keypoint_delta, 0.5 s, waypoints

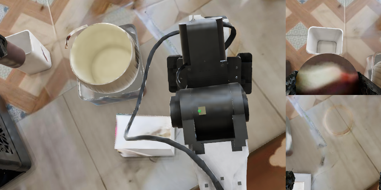R 10 564 228, 4 83 56, 100 -1 -7, 93. L -493 589 334, -15 81 56, 96 -2 29, 66. Camera 861, -20 93 30, 98 20 0

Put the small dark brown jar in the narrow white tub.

R500500500495500500504500500 L472503540466502486544499513
